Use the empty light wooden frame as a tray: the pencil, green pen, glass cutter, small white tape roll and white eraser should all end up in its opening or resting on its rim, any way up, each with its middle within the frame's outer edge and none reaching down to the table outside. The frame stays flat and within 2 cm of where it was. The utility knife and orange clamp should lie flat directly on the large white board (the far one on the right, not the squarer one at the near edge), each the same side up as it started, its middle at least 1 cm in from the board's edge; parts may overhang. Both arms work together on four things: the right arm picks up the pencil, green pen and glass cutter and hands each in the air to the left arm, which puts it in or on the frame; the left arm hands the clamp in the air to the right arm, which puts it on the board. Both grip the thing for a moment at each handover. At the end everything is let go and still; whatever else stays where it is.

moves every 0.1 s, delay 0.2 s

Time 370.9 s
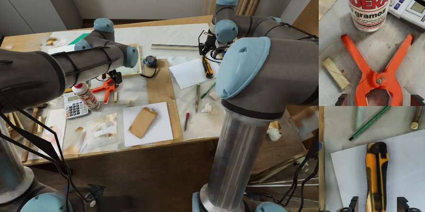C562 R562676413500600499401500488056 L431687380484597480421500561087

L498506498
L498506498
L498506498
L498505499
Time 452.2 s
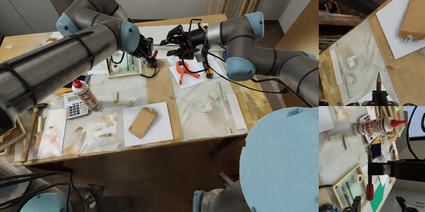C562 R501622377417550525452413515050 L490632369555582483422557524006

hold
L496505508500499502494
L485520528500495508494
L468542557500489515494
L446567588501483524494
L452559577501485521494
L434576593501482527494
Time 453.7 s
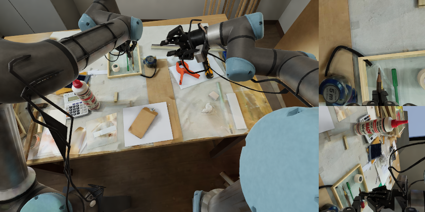C562 R501623377417550525452413515050 L456671414514599497401514495006

L469524522501494509494
L484513512501497505494
L492506506
L496502503
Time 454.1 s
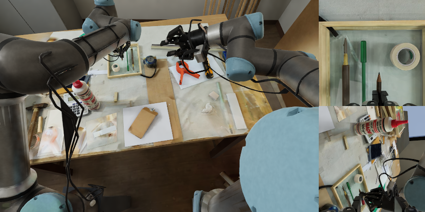C562 R501623377417550525452413515050 L443682424501600500401501486006

L498500502
hold
hold
hold
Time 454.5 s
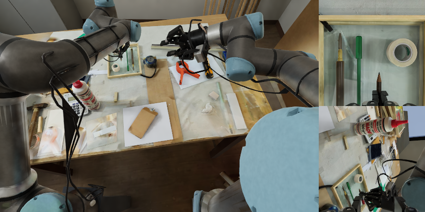C562 R501623377417550525452413515050 L441683425500600500401500486006

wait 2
L501502500
L501504500
L501505500
L500507499
L500507499
L500508498
L500507499
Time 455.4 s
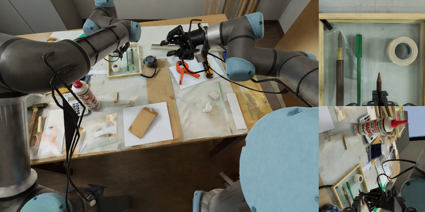C562 R501623377417550525452413515050 L441683426500600501401500486006

L500507499
L500506499
L500506499
L500506499
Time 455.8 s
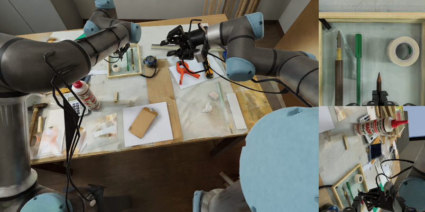C562 R501623377417550525452413515050 L441685426500600501401500486006

L500506499
L500506499
L500506498
L500506498
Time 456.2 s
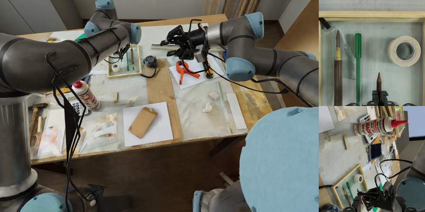C562 R501623377417550525452413515050 L441686426500600501401500486006

L500506498
L500506499
L500505499
L500504499
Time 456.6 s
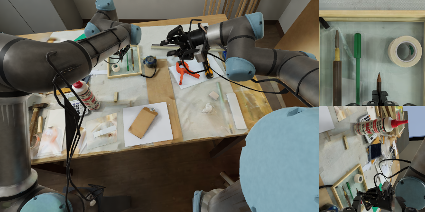C562 R501623377417550525452413515050 L441687426500600501401500486006

L500503499
L500502499
L500502499
hold
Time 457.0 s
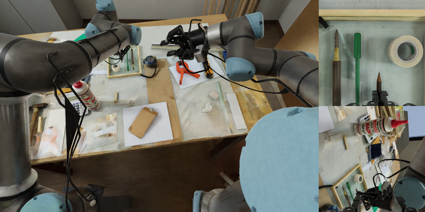C562 R501623377417550525452413515050 L441687426500600501401500486006

hold
hold
L500498500500500500524
L500497500500500500524
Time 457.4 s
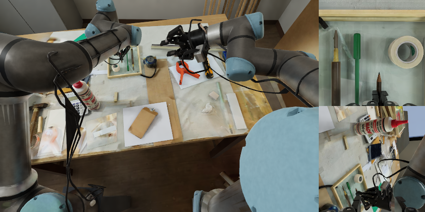C562 R501623377417550525452413515050 L441688426500600500401500486006

L500481500500500500524
L500464500500500500524
L500441501500500500512
L501422501
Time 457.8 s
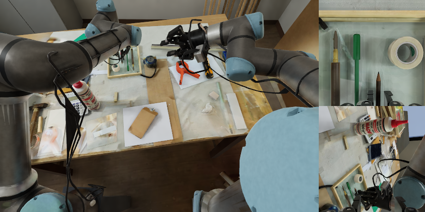C562 R501623377417550525452413515050 L441687425500600499401499486030

L500420501
L500423501
L500442501
L500460501
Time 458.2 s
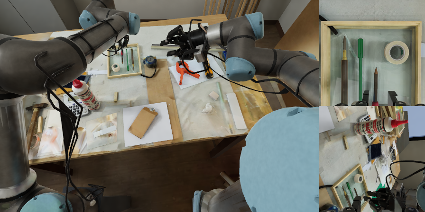C562 R501623377417550525452413515050 L441672425500600499401499486029

L500476500
L500486500
L500491500
L500494501
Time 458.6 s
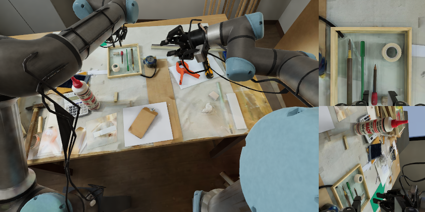C562 R501623377417550525452413515050 L441662425500600499401499486029

L500497501
hold
hold
hold
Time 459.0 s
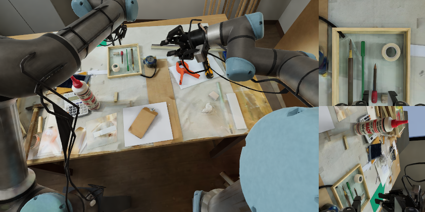C562 R501623377417550525452413515050 L441660425500600500401500486029

hold
hold
hold
hold
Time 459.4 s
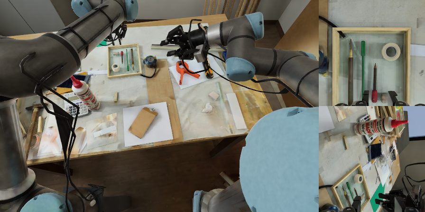C562 R501623377417550525452413515050 L441660426500600500401500486029

L500502499
L500502499
hold
hold
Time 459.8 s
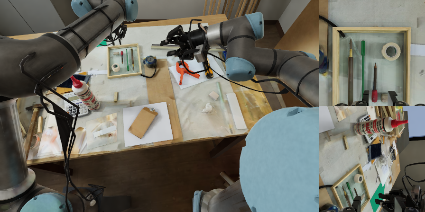C562 R501623377417550525452413515050 L441660426500600500401500486029

hold
hold
hold
hold
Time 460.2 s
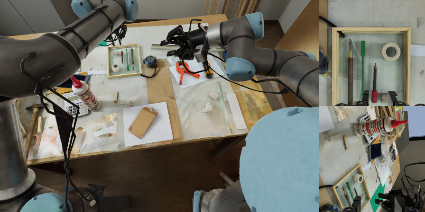C562 R501623377417550525452413515050 L441660426500600500401500486029

done
